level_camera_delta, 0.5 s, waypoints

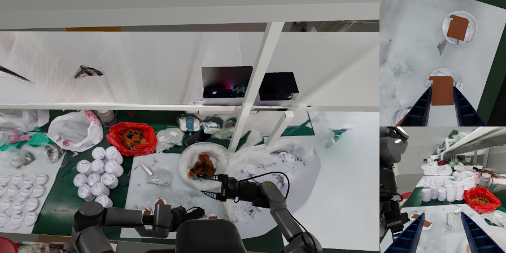R 57 1096 285, -99 0 14, 14 0 99, 57. L -12 1248 150, 41 90 13, 34 -1 -94, 31. Camera 1299, -1 88 47, 100 1 0

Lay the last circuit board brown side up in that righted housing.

R500500500500500500501 L501510497501501501489
